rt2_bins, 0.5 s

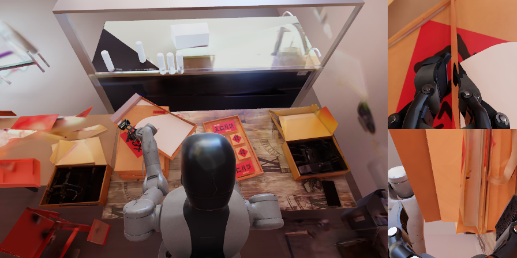R 474 55 159, 61 80 -2, -1 -2 -100, 121. L 603 411 160, 43 56 -70, 80 -60 1, 2. Camera -172 44 1396, 54 -3 -84, -6 -100 0

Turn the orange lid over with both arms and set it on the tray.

0 153 158 129 124 129 129 8 128 128 128 128 128 128 255
